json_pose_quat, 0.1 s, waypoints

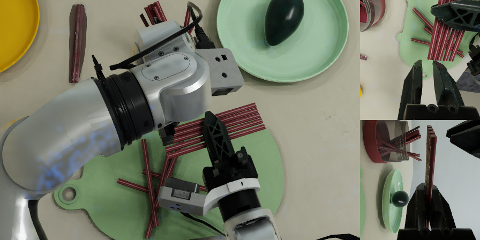R 304 -47 105, 96 29 -1, 1 1 100, 3. L 295 10 135, 0 3 -100, -94 -33 -1, 14. Camera 26 -20 833, 36 2 -93, 0 -100 -2
{"right": {"position": [0.304, -0.047, 0.105], "rotation": [0.421, 0.423, 0.571, 0.564], "gripper": 0.003}, "left": {"position": [0.295, 0.010, 0.135], "rotation": [0.010, -0.816, 0.577, 0.009], "gripper": 0.014}}

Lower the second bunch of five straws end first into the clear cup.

{"right": {"rotation": [0.422, 0.424, 0.571, 0.562], "gripper": 0.000}, "left": {"position": [0.285, 0.032, 0.136], "rotation": [0.006, -0.811, 0.584, 0.018], "gripper": 0.019}}
